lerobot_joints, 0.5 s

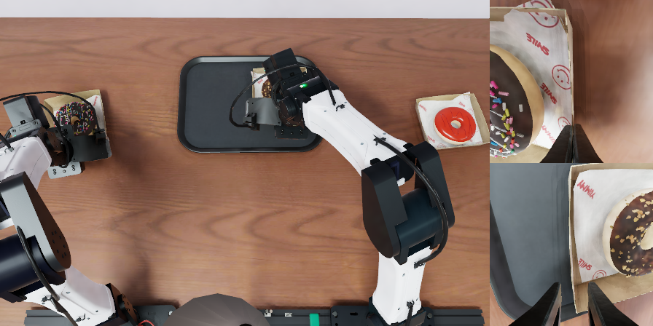R joints 26 117 87 -41 8 -65, 428 -78 71, 36 0 -93, 93 -2 36, 19. L joints 23 103 58 -23 7 101, 360 394 37, 39 5 -92, -90 -19 -39, 1. Camera 2 21 890, 36 -1 -93, 0 -100 1
{"right_j1.pos": 26.0, "right_j2.pos": 116.7, "right_j3.pos": 87.0, "right_j4.pos": -40.9, "right_j5.pos": 8.3, "right_j6.pos": -65.0, "right_grip.pos": 20, "left_j1.pos": 23.4, "left_j2.pos": 102.7, "left_j3.pos": 58.4, "left_j4.pos": -23.4, "left_j5.pos": 7.0, "left_j6.pos": 101.5, "left_grip.pos": 1}

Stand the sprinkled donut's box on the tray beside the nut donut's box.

{"right_j1.pos": 19.2, "right_j2.pos": 110.7, "right_j3.pos": 88.0, "right_j4.pos": -48.0, "right_j5.pos": 10.4, "right_j6.pos": -53.8, "right_grip.pos": 21, "left_j1.pos": 23.3, "left_j2.pos": 98.5, "left_j3.pos": 58.4, "left_j4.pos": -25.1, "left_j5.pos": 8.1, "left_j6.pos": 100.3, "left_grip.pos": 0}
